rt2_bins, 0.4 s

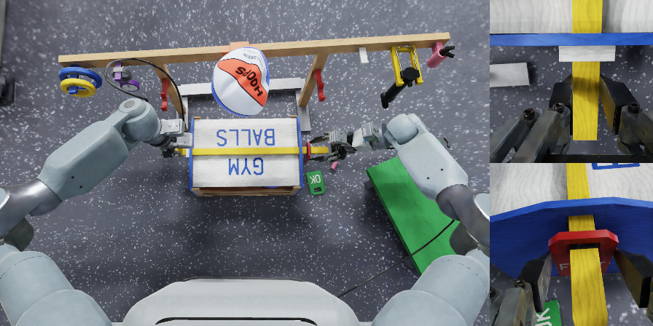R 452 -219 157, -1 77 -64, 100 0 0, 56. L 447 209 169, 0 -16 -99, -100 -2 0, 22. Camera 155 -8 1213, 24 1 -97, 0 -100 -1

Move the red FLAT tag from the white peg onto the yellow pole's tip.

0 127 136 127 128 128 128 146 128 128 128 128 128 128 234
